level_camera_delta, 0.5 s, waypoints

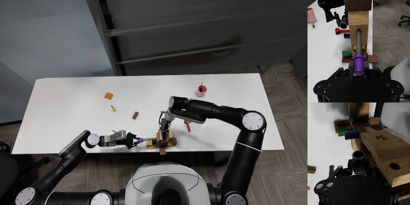R 26 982 288, -29 92 -26, 9 -25 -96, 20. L -112 991 229, 87 48 12, 13 3 -99, 17. Camera 1159, -2 90 43, 100 2 0

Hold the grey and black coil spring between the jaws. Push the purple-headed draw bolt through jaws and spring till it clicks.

R500503486500500500480 L500500500500500500483
